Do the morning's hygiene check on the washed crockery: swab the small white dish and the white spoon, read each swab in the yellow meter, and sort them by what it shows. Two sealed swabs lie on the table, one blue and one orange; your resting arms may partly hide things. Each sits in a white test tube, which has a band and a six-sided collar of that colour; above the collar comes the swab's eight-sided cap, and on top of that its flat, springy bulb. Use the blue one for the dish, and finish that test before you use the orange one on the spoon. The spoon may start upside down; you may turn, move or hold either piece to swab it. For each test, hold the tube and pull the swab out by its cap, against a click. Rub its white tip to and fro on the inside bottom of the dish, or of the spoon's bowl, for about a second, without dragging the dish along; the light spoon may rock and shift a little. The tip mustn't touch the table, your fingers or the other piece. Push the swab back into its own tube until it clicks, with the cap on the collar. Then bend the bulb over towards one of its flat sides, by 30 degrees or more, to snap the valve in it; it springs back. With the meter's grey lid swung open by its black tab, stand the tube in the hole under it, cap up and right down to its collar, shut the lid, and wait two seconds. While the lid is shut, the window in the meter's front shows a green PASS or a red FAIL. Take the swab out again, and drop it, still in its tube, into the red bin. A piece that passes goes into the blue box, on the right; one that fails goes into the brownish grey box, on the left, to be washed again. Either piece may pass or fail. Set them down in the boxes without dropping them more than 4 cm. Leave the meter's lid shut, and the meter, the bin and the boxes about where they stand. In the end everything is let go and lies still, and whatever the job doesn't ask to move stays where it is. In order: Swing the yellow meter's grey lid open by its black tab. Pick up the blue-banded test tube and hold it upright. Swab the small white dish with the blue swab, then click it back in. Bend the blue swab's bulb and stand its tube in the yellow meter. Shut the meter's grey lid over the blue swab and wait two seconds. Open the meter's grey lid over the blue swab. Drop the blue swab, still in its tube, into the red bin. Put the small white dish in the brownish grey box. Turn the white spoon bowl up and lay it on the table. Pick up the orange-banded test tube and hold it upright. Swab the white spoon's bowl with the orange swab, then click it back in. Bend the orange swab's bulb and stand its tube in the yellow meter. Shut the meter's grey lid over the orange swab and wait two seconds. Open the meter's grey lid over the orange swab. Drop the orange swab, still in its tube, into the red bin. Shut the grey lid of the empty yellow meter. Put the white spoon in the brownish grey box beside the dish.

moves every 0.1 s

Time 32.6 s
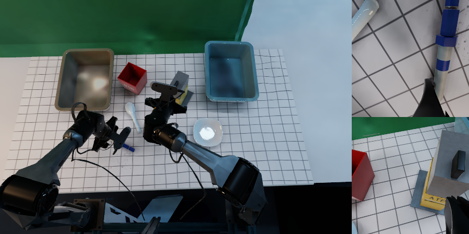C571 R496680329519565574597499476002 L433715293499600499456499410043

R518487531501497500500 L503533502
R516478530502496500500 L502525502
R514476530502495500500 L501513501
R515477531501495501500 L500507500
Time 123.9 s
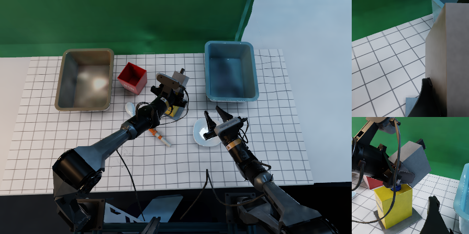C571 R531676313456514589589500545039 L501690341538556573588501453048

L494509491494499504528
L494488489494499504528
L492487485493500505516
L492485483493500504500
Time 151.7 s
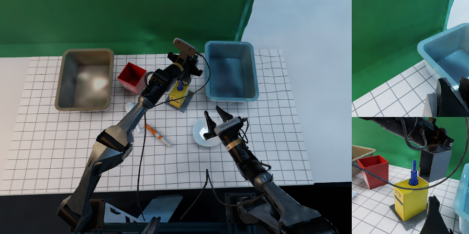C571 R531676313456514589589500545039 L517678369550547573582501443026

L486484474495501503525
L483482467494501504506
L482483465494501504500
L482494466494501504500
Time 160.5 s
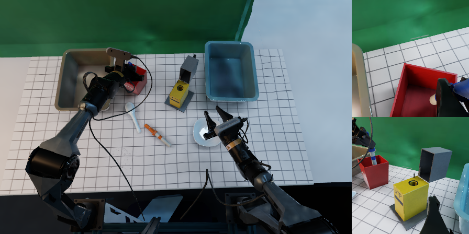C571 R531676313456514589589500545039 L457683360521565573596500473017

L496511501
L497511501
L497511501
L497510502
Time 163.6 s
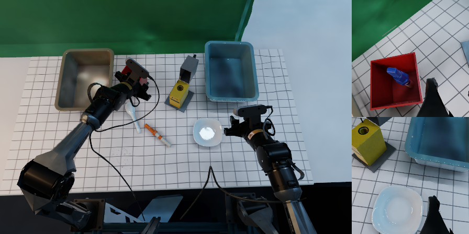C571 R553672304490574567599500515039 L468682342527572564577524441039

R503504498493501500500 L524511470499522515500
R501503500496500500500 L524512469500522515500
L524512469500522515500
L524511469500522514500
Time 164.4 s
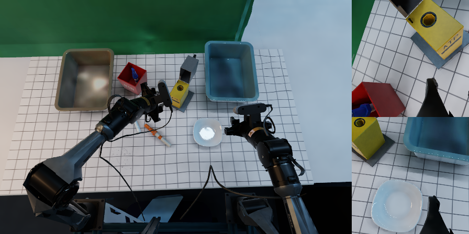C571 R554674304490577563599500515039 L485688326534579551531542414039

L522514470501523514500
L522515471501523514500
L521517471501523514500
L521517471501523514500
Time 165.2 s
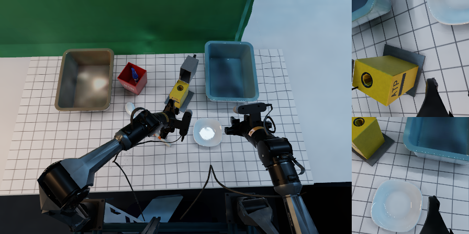C571 R554674304490577563599500515039 L501696310537586537474547416039

L522511473503524511500
L522511473504524511500
L522512473504524511500
L521511474503522510500
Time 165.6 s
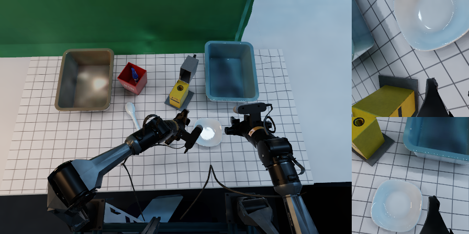C571 R554674304490577563599500515039 L509700302537588531449547428039

L517510478503520509500
L513508481503517508500
L508505487502511506500
L506504489501509505500
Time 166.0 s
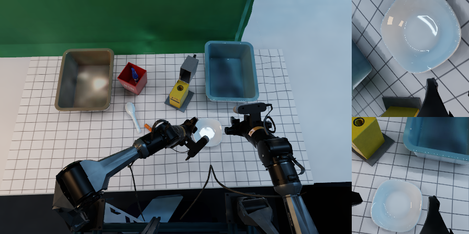C571 R554674304490577563599500515039 L514702297537589527436546439039

L506504490501508505500
L506505490501508505500
L505505489501508505500
L504504490501508505500
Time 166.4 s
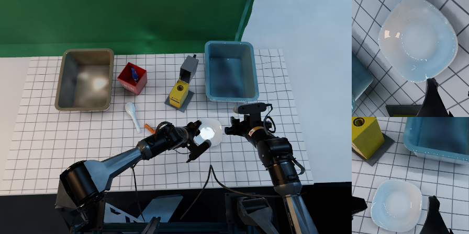C571 R554674304490577563599500515039 L516703295537589526430545444039

L504504490501508505500
L505503490501507505500
L503503492500505504500
L501502494500503503500
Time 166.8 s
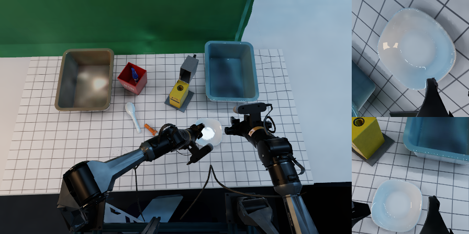C571 R554674304490577563599500515039 L518704294536590525426544449039

L499501496500502503500
L498501497500502503500
L498501496500502503500
L499501496499502502500
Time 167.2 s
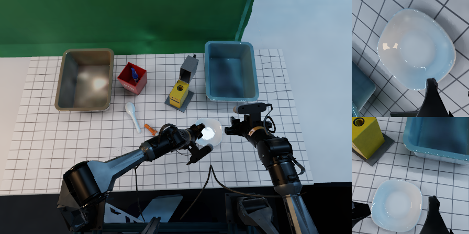C571 R554674304490577563599500515039 L518704294536590524426544450039

L499501497
L498501497
L498501497
L498501497
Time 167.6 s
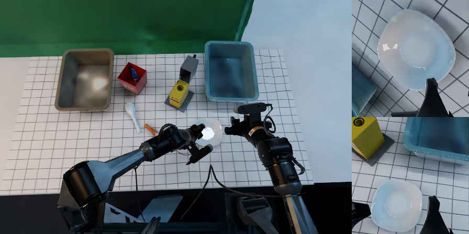C571 R554674304490577563599500515039 L518704294536590524425544451039

L498501497
L498501497
L498501497
L498501497
L499501497
L500500498
hold
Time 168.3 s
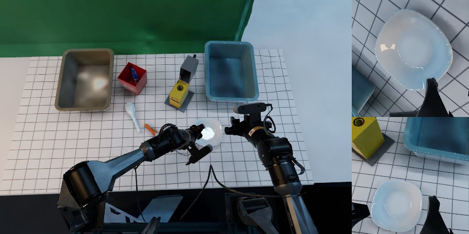C571 R554674304490577563599500515039 L517704293535590524424543451039

hold
hold
hold
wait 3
L503510500
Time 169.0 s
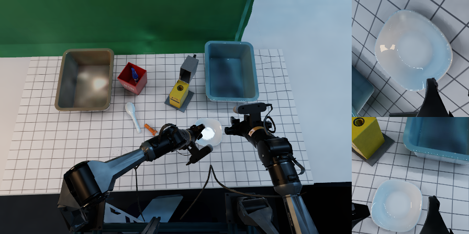C571 R554674304490577563599500515039 L517704293535591523424542451039

L506519501
L509526503
L510527504
L509524504
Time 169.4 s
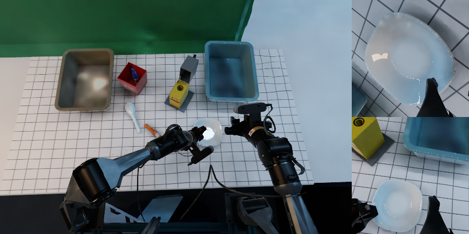C571 R554674304490577563599500515039 L519712293534591522423541451039

L508519503
L506513503
L505510503
L504509503
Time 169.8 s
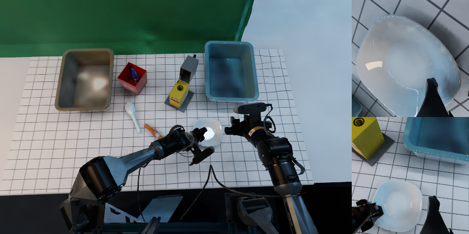C571 R554674304490577563599500515039 L521717294534591522423540450039

L505508504
L505508504
L505507505
L505506505
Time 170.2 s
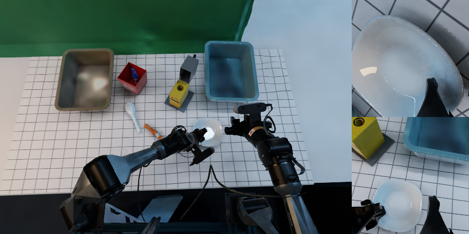C571 R554674304490577563599500515039 L521721294534592521423540450039

L505503505
L504501504
L503500504
L502500504
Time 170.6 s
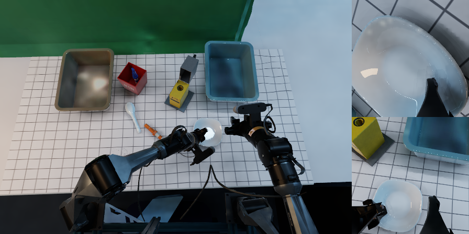C571 R554674304490577563599500515039 L522721294534591522423541450039

L502500503
L502500503
L502500503
L502500503
L502500503
L501500503
hold
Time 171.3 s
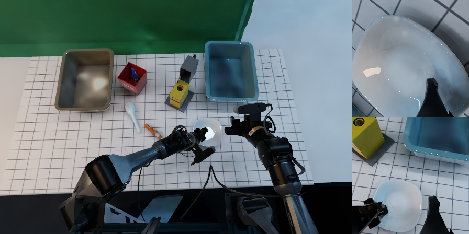C571 R554674304490577563599500515039 L523721295535591523424542450039

hold
hold
L500501501501500500461
L500501500501500501461
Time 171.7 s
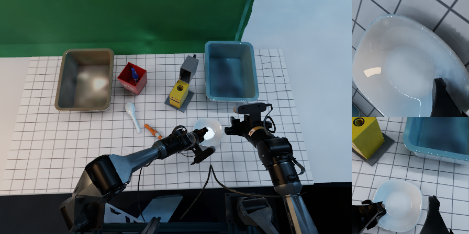C571 R554674304490577563599500515039 L523720295536590524424543451018

L499500500500500501476
L496504498499500502489
L490513495497500505493
L489515494496500505494
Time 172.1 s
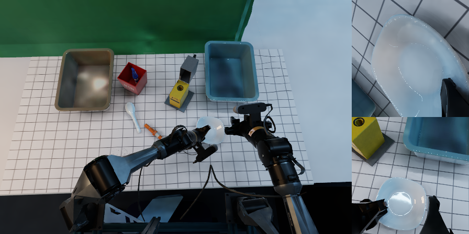C571 R554674304490577563599500515039 L526717297540588527426548453007

L489516494496500506494
L489516494497500506494
L489515494496500506494
L489515494496500505494
L489515494497500505494
L489508494497500505494
L488501493496500506494
L486487494496500506494
L483473495496499506494
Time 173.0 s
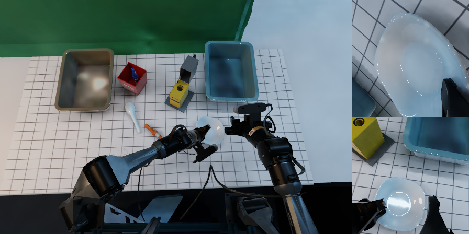C571 R554674304490577563599500515039 L524715296538589526425546452006

L469464505496496505495
L459457516498492502495
L458457523500490499495
L459463523501490498495
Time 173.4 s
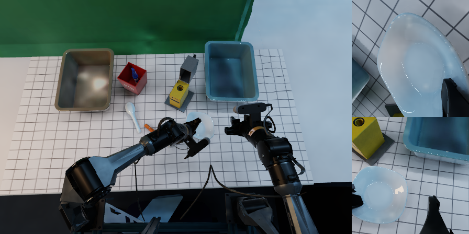C571 R554674304490577563599500515039 L512704300532591526427541445006

L462470520500491498495
L472478513500493498495
L473478512500493498495
L471476513500493498495
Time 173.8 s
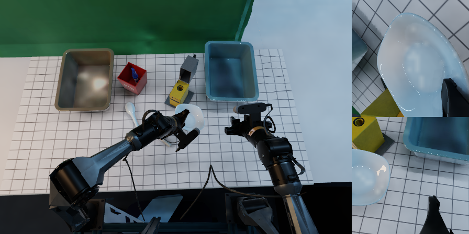C571 R554674304490577563599500515039 L503699305530591529432542440006

L466473515501491498495
L473477512501493498495
L472477512501493497495
L468474517502491497495
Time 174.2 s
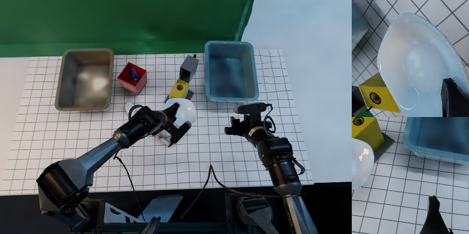C571 R554674304490577563599500515039 L494693309529590532437544435006

L462472520502489497495
L471478513501492498495
L472478512501492498495
L470477513502491497495
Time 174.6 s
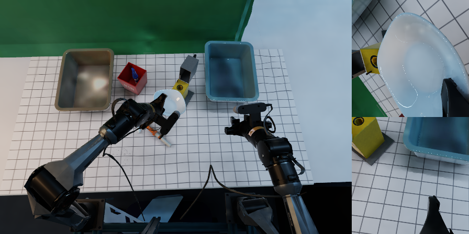C571 R554674304490577563599500515039 L484687315526589537444545430006

L466473516503490497495
L473477512502492497495
L471479512502492497495
L468479515502491497495
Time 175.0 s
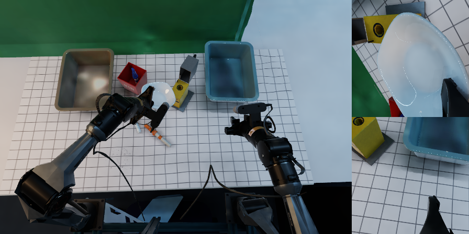C571 R554674304490577563599500515039 L474683320524588541452547426006

L464476517502490497495
L472480513502492498495
L472481514502492498495
L469482516502491498495
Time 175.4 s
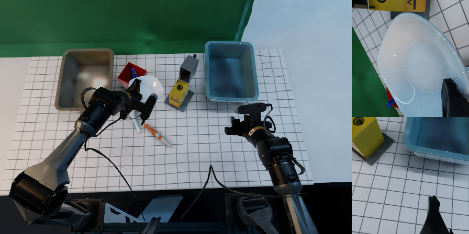C571 R554674304490577563599500515039 L464680325520588543460547422006

L464482519502489498495
L472484515502492498495
L472488515501492498495
L469491516500491499495
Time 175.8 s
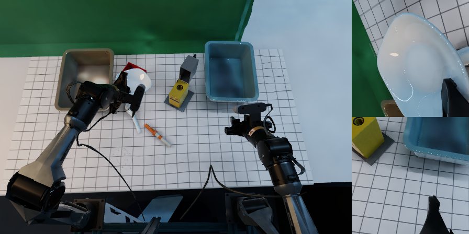C571 R554674304490577563599500515039 L453678330515588546468548418006

L464494519499489499495
L471495515499492499495
L472497515499492499495
L469499516498491499495
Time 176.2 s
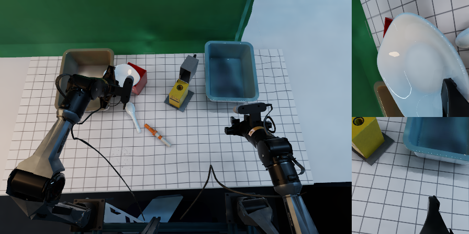C571 R554674304490577563599500515039 L443679335510589545477546414006

L465501519498490499495
L472499514499492499495
L472499514499493499495
L470499516499492499495
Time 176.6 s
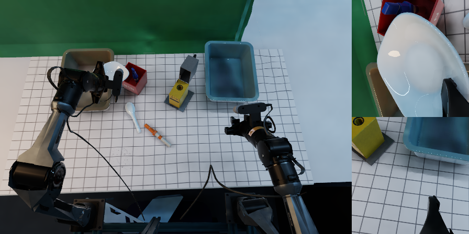C571 R554674304490577563599500515039 L432681340505590543485543411006

L465500520499491499495
L472499515499493499495
L472499514500493499495
L470499516500493499495
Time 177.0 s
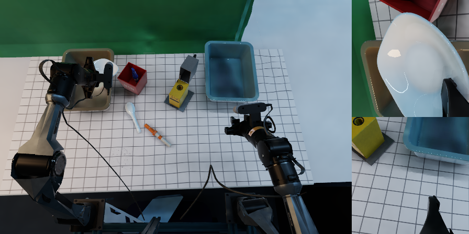C571 R554674304490577563599500515039 L422684346501591542493541409006

L464499519500492499495
L472498514500494499495
L472500513501494499495
L470501515501493498495
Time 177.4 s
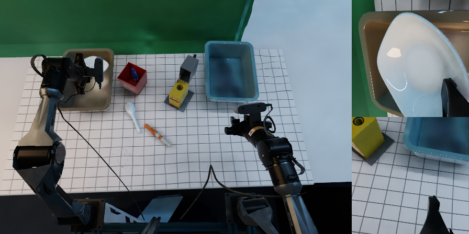C571 R554674304490577563599500515039 L412687351497591540501540409006

L466503519502492498495
L474500514502494499495
L485511508501497499495
L493521505
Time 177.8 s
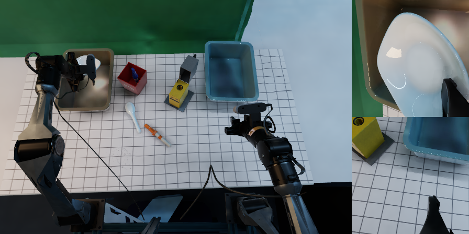C571 R554674304490577563599500515039 L404691354495592540507540409006

L496525505
L497531504
L497530503503499499495
L498526503503499499495
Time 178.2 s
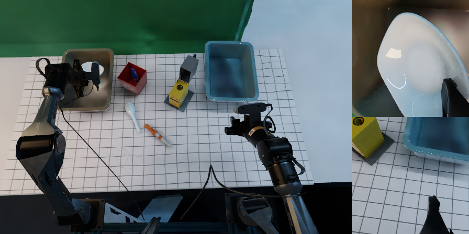C571 R554674304490577563599500515039 L403704354495592539506539408006

L498516504503499499495
L499511504503499499495
L499508504503499499495
L499508503503499499495
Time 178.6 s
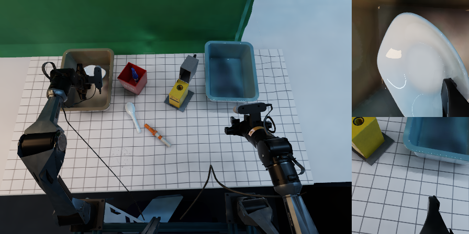C571 R554674304490577563599500515039 L403710355495592539506539408006

L499507503503499499495
L499505503503499499495
L499502503
L499502502
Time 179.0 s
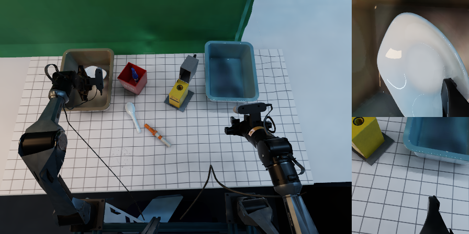C571 R554674304490577563599500515039 L403713355495591541506541409006

L499504501
L500506500
L500506499
L500505498
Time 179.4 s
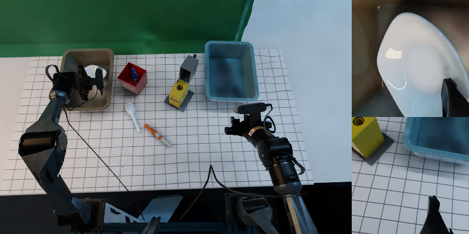C571 R554674304490577563599500515039 L403713356495590543506543410006

L500505497
L500505497
L500505497
L500505497
L500505497
L500505497
L500504497
L500504497
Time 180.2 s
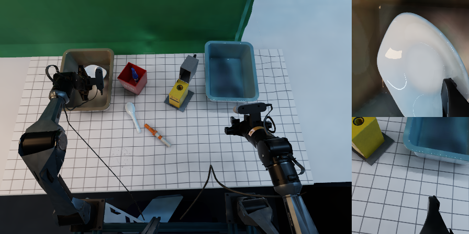C571 R554674304490577563599500515039 L403713356495590543507544410006

L500504497
L500504496
L499504497
L499504496
L500504496
L500504496
L499504496
L499504496
L499503496
L500504496
L499504496
L499504496
L500504496
L500504496
L499503496
L499503496
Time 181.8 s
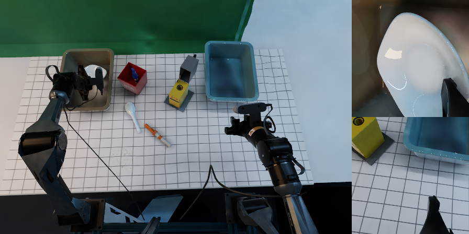C571 R554674304490577563599500515039 L403714357495590544507544410006

R488502502498498503500 L500504496498500500537
R477505504495496505500 L500504496498500500537
R465507506492494507500 L499502497498500500527
R458509507490493509500 L499497499500500500508
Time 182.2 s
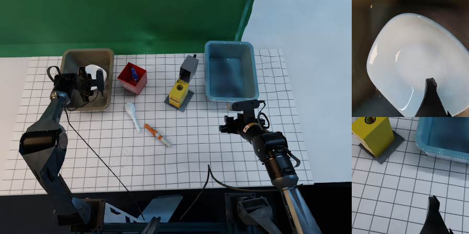C571 R547675306484580558598505520039 L403716355496591542507542409041

R455510507489492509500 L499495500
R467507504491494507500 L500494500
R467507504491495507500 L500490499
R463508504490494507500 L499487498
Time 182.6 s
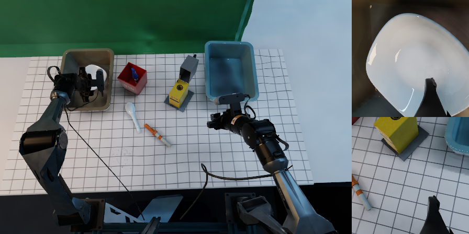C571 R535678308474584547596515525039 L403716355496591541507542409042

R457509506489493508500 L500484498
R466507503492495506500 L500483498
R465508503492495506500 L500473496
R462509504491495507500 L500463495
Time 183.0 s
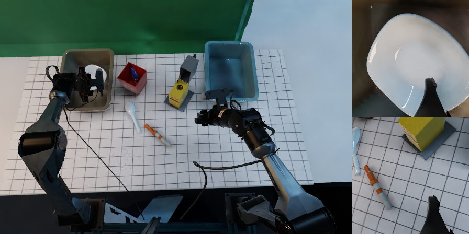C571 R523681310466586537593524528039 L403714354496591540507541409042

R457510505489495508500 L500455493
R466508503491496506500 L499460496
R466509502491496506500 L499458494
R463511503490496506500 L500455492
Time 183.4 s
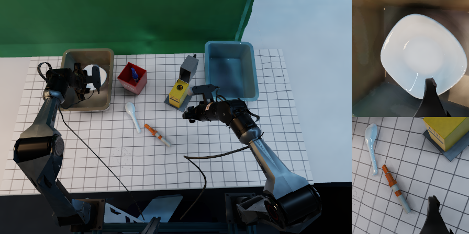C571 R512684312459587526590533529039 L404703352496591541507541409042

R458513504488496507500 L500449490501499499500
R467510501491496506500 L500457492
R467511501490497506500 L504465486501496496500
R464512502490496506500 L509471480501492493500
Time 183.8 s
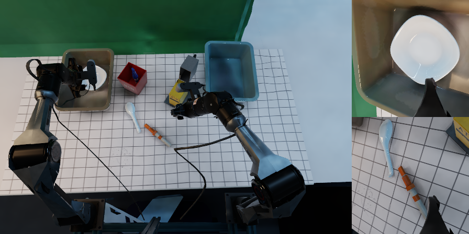C571 R501689314453587515586542528039 L405692350497591542511542410042

R458514503488495507500 L513472475501490491500
R467512500490496505500 L511479479501492492500
R467512500491496506500 L513484478501492492500
R465514501490497506500 L514488476501491491500
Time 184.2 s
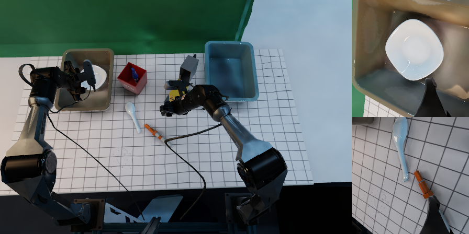C571 R490694316447585505583550526039 L408688343500591542524540412042

R460516502489496507500 L517488475501490490500
R468512499491496505500 L514487483502492492500
R468512499491497506500 L515487484503492492500
R465513500491497507500 L515487482504491491500
